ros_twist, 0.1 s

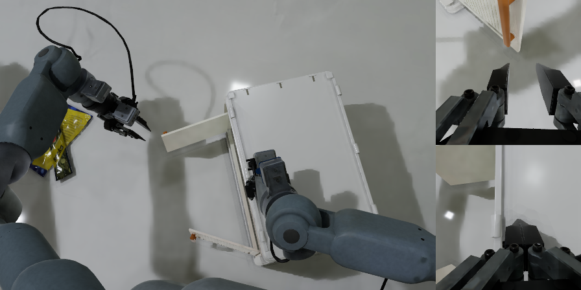R 357 11 283, 43 24 -87, 49 -87 -1, 0. L 413 306 131, -14 -60 -79, -97 22 0, 27. Camera 109 40 1463, 23 6 -97, 24 -97 0

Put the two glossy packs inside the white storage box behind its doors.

right_twist: {linear: {x: -0.001, y: -0.002, z: 0.005}, angular: {x: 0.00, y: 0.00, z: 0.00}}
right_gripper: {position: 0.000}
left_twist: {linear: {x: -0.125, y: 0.048, z: 0.025}, angular: {x: -0.10, y: -0.08, z: 0.68}}
left_gripper: {position: 0.029}
